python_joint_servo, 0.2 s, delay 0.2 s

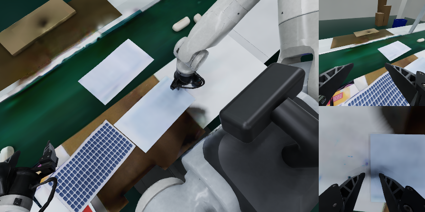R joints -149 62 115 -121 -15 -12 33, 300 -154 17, 1 0 -100, -10 99 0, 38. L joints 129 -42 -152 -122 -39 53 -49, 357 401 245, 76 -32 -57, -39 -92 0, 82. Camera 92 163 752, 25 -22 -94, -66 -75 1
right.servo_j([-2.602, 1.074, 2.010, -2.109, -0.261, -0.206, 0.577])
right.gripper.move(0.038)
left.servo_j([2.256, -0.738, -2.657, -2.122, -0.679, 0.921, -0.859])
left.gripper.move(0.082)

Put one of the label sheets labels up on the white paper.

right.servo_j([-2.614, 1.078, 2.009, -2.101, -0.266, -0.201, 0.574])
right.gripper.move(0.037)
